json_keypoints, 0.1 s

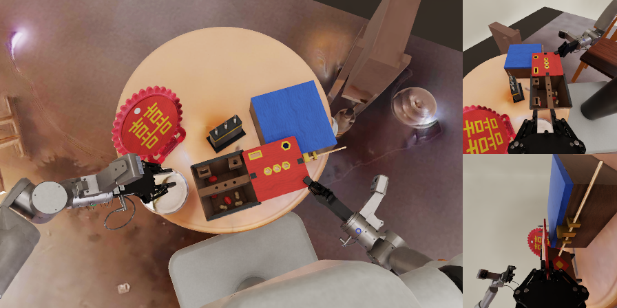R 246 -218 127, 89 46 0, 0 0 -100, 5. L 342 100 270, -5 -82 -58, -100 6 0, 23. Camera 141 28 1176, 22 -8 -97, -35 -94 0
{"right": {"points": [139.3, -272.6, 126.3, 246.0, -217.7, 139.0, 246.1, -217.7, 114.0]}, "left": {"points": [347.8, 198.0, 339.4, 320.8, 101.3, 270.2, 364.0, 98.9, 270.3]}}

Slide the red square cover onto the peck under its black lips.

{"right": {"points": [140.1, -266.8, 127.2, 246.8, -211.8, 137.3, 246.8, -211.9, 117.3]}, "left": {"points": [347.9, 198.0, 339.4, 320.7, 101.3, 270.2, 364.4, 98.9, 270.3]}}
